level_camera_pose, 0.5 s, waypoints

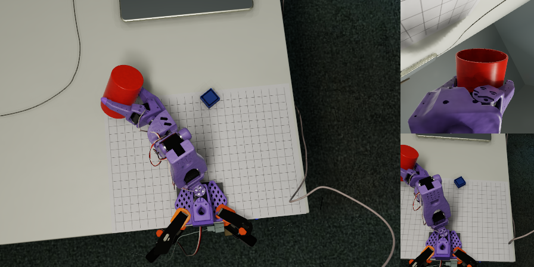R -151 1135 321, -56 8 82, -72 -53 -44, 72. Camera 1219, 0 98 19, 100 0 0
R462784330444508582428447456072

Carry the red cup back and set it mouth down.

R451789320428509569431495428031
